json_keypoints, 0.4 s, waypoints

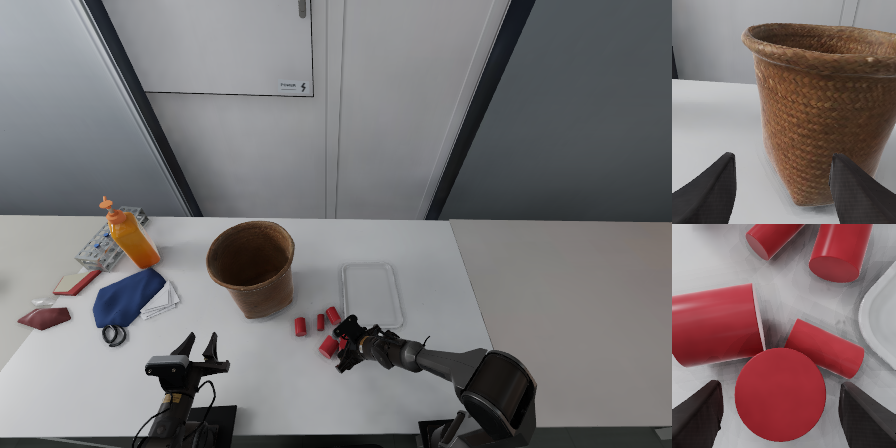R 229 -71 48, 32 32 -89, 70 -71 0, 66. L 191 297 212, 99 0 -15, 1 -100 4, 53. Camera -59 -5 897, 68 -2 -73, 0 -100 3
{"right": {"points": [190.2, -109.4, 155.4, 198.4, -40.5, 48.5, 259.0, -101.5, 48.4]}, "left": {"points": [72.3, 296.8, 230.6, 191.1, 260.5, 213.6, 190.6, 333.4, 210.5]}}

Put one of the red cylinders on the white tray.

{"right": {"points": [195.6, -102.7, 140.5, 203.1, -34.1, 33.3, 264.4, -95.2, 33.4]}, "left": {"points": [72.3, 297.0, 230.6, 191.1, 260.3, 213.6, 190.6, 334.0, 210.5]}}
